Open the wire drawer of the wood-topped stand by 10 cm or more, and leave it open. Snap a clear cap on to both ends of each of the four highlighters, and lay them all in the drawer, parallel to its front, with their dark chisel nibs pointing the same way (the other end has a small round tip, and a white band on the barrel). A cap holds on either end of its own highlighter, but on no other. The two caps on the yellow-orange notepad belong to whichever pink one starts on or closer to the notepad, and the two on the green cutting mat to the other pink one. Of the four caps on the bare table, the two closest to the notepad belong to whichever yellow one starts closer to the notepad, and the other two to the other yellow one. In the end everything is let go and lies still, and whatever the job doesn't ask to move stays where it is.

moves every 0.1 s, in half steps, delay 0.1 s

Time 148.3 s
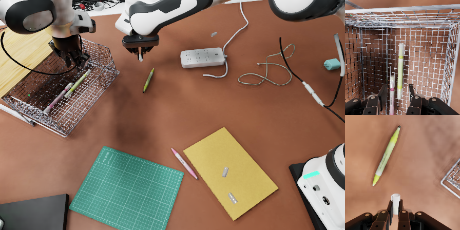C558 R460661425489599505402489484013e562556359 L402644396477597507590524463039e366517301

R581446446503538505490 L570456489490498490500
R578444450503538505490 L583488495490498490500
R577442451505538507490 L597516500490498490500
R556450468505528504490 L574524503491498493500
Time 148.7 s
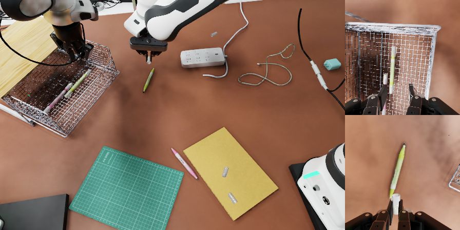C558 R468657418487599506401487499013e569543356 L409636395482598507592519465039e365515298

R555448469505528507490 L578532508492494494500
R552448470505530507490 L584534513492492494500
R556444468505534509490 L597536516492492491500
R540450478505526507490 L578530514493494492500
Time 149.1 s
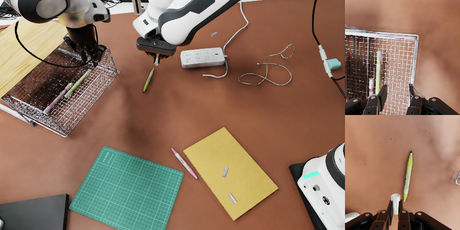C558 R478653411485598509403484515013e575531349 L421639395486599505593515466039e369518302

R541448477505526507490 L583532515493494492500
R543444475505528509490 L587534515493492492500
R548442469504532511490 L600536518493492489500
R536448480505526509490 L583530515493494492500
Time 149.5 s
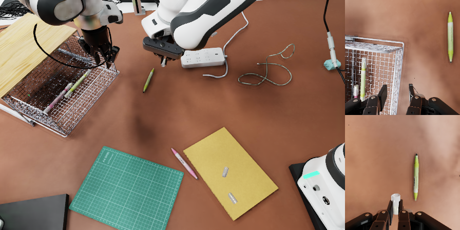C558 R485650406484598512406481528013e579524342 L431642396489599504594512468039e374522306

R537446479505526509490 L586534514493494492500
R537444476505528509490 L589534517495492491500
R537446476505528509490 L592534516493492489500
R540444473504528511490 L599538517493492489500
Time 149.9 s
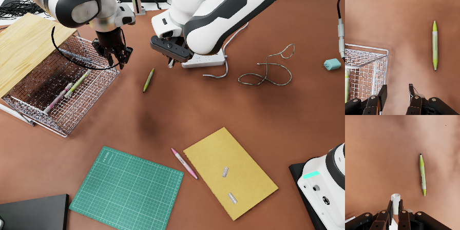C558 R492647401482597514411478539013e583518336 L440645397492600504595509470039e378526309

R535442474506528512490 L597538516493492489500
R528446481505522509490 L583534515493494492500
R520450485507518508490 L574534513493494492500
R510454490505516507490 L565530511492494494500
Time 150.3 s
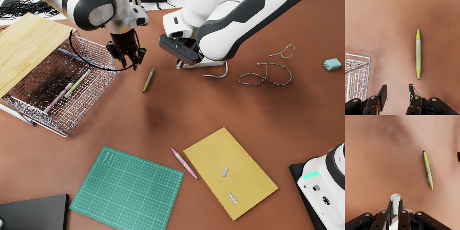C558 R500643396481597517418474551013e587513326 L453650399496600503596504472039e383533314

R502458494504514508490 L558528510494494495500
R494460498504510508490 L548524507494496495500
R489462501505508507490 L540524504492496497500
R486464504503506505490 L534524502492498497500
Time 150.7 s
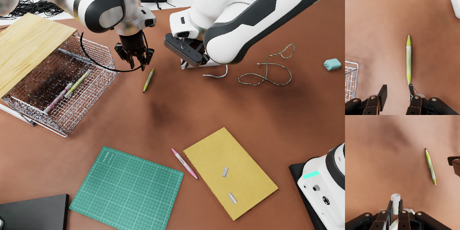C558 R504641393480596519422473556013e589511321 L459652400499600503597502474039e386537316

R483466505503504505490 L530524501492498497500
R481466505503504505490 L528526500494498498500
R478468508503502505490 L524522499494498498500
R477468510503500505490 L521524499494498498500
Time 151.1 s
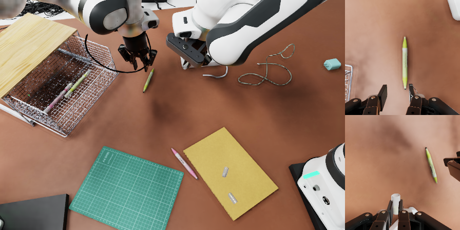C558 R505640392480596520424472558013e590510319 L461654401499600502597501474039e387539317

R474470510 L518524499494498498500
R473470512 L516522500494498498500
R473470512 L516518500494498498500
R476474511 L516514500494498498500
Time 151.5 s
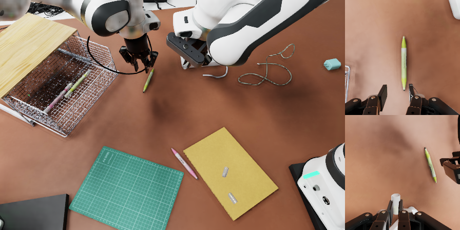C558 R505640392479596520424471559013e590510318 L462656401499600502597501474039e388540318

R481480511 L516512500494498498500
R488490509 L516510500494498498500
R495498506 L514512498494498498500
R499504502 L512510497
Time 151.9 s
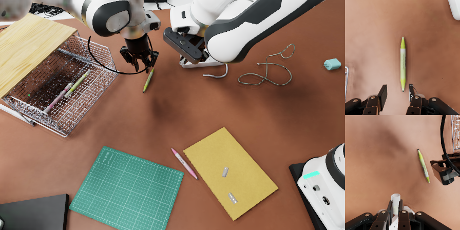C558 R502636393477595522425468558013e591509317 L463656401500600501597501475039e388541318

R500506500 L507508498
R501506498 L504504498
R498506499
R497506500
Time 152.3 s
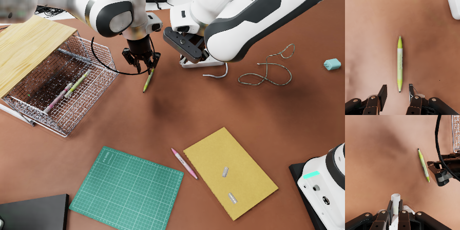C558 R503636393478595522424469558013e591509317 L464658401500600500597500476039e389543319

R497504500 L497496500
R497504500 L496498499
L496498499
L496498499
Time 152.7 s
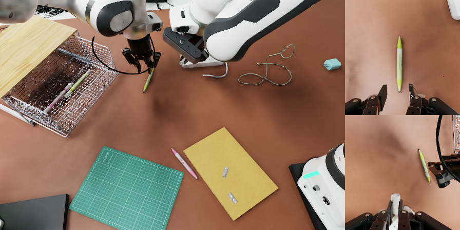C558 R502636393478595521424470558013e590509318 L464658401500600499597500476039e389543319

L496498499
L496498499
L496498499
hold
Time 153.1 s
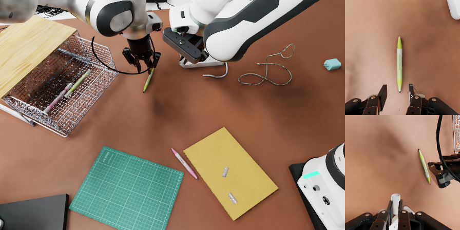C558 R502636393478595521424470558013e590510318 L464658401500600499597500475039e389543319

hold
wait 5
L504508511500500500487
L509518525500500500488
L518536545500500500490
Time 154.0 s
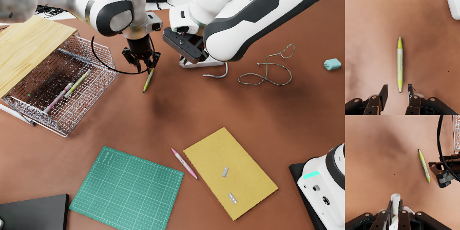C558 R502636393478595521424470558013e590510318 L464658401500600499597500475031e389544319

L527550560
L530552559
L530560552
L526560544
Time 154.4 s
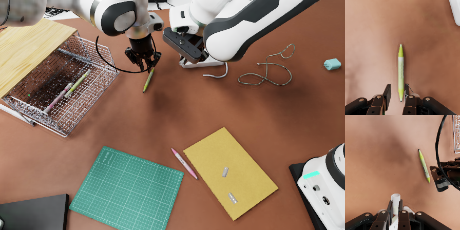C558 R502636393478595521424470558013e590510318 L465662406499600500597500475026e391549322

L521556537
L518544532
L515538527
L513532523
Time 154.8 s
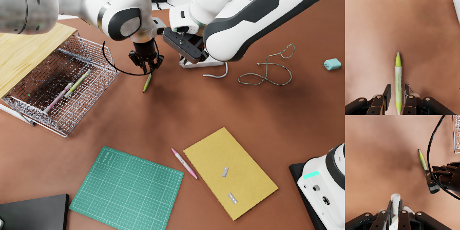C558 R502636393478595521424470558013e590510318 L467668409499600499597500475026e393555324

L511530519
L509532517
L509528515
L509530515
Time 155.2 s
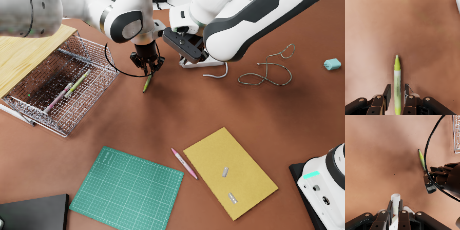C558 R502636393478595521424470558013e590510318 L467671409499600499597501475026e394558325

L509530515
L510526516
L511522519
L511518519
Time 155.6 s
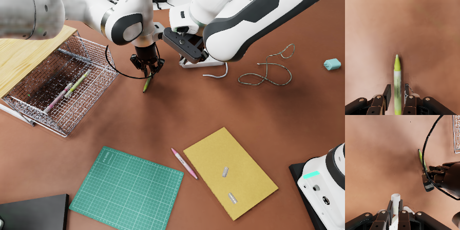C558 R502636393478595521424470558013e590510318 L467673409499600498597501475026e394559326

L511514519
L511514519
L510514516
L509514515
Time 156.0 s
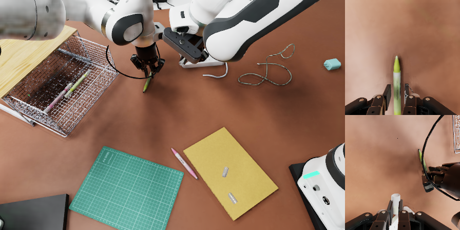C558 R502636393478595521424470558013e590510318 L467673410499600499597501475026e394560326

L506512512
L504506508
L502500507
L500498503
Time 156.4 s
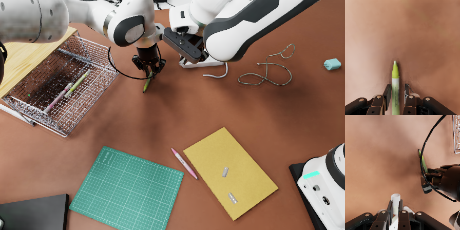C558 R502636393478595521424470558013e590510318 L468675411500600499597500475026e395563327

L501496498
L500498497
L501498496
L499498494
L499498494
L498498496
L498498496
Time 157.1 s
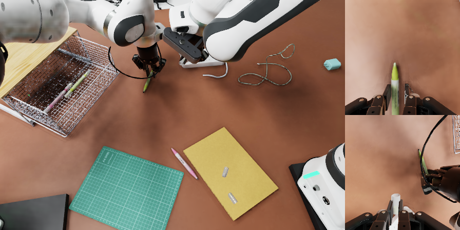C558 R502636393478595521424470558013e590509318 L468675412500600500597500475026e395563327

L497498498
L497498498
L497498498
L497498498
L497498498
L497498498
L497498498
L500500497
L502502497
L505504497
L508506496
L510508497
L508510499
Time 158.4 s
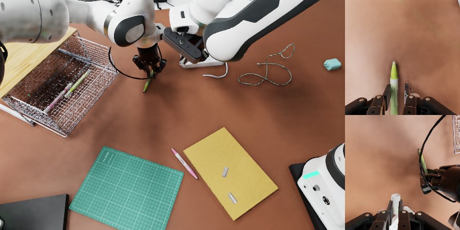C558 R502636393478595521424470558013e590509318 L469675411501600499597499475026e395563327

L507510501
L504510501
L503510502
L503510502
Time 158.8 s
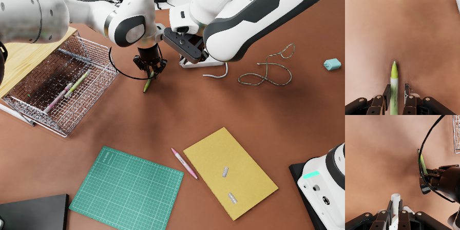C558 R502636393478595521424470558013e590509318 L470675410501600499597499475026e395563327

L505508504
L505508504
L505506504
L503504505
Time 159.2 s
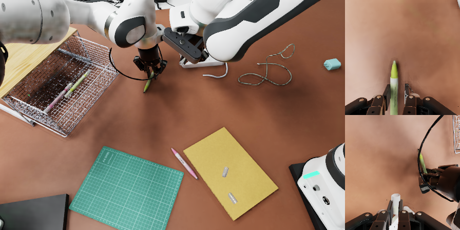C558 R502636393478595521424470558013e590509318 L470676410500600498597499474026e395563327

L504502508
L503500510
L501500508
L501500506
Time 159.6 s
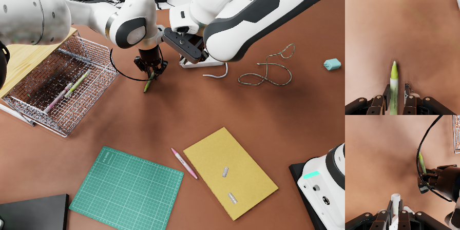C558 R502636393478595521424470558013e590509318 L470676410500600499597499474026e395564327

hold
hold
hold
hold
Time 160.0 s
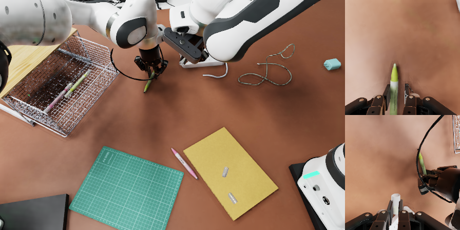C558 R502636393478595521424470558013e590509318 L470677411500600500597500475026e395565327

hold
L498498499500502500473
L498498499500502500473
L498498499500502500476
L498498499500502500486
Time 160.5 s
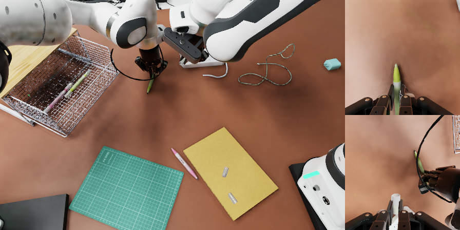C558 R502636393478595521424470558013e590509318 L470677411500600500597500475013e396565327

L498500499500502500487
L500500497500502500487
L500500497
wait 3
L498480499
L498460499
R496494515502500501490 L498430499493506492490
R492488529503500505490 L497406498488510483490
